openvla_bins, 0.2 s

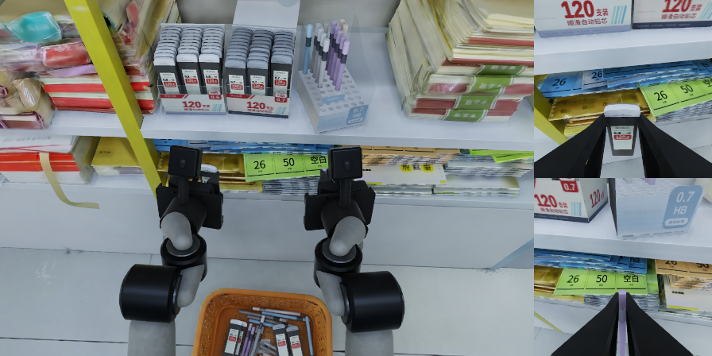R 98 -2 613, -10 -59 80, 99 -9 6, 7. L -105 -3 634, 17 -56 81, 98 15 -10, 32. Base. Camera 1078, 0 -56 -83

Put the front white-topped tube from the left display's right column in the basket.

127 132 137 126 128 127 6 129 134 137 125 127 130 74 128 128 128
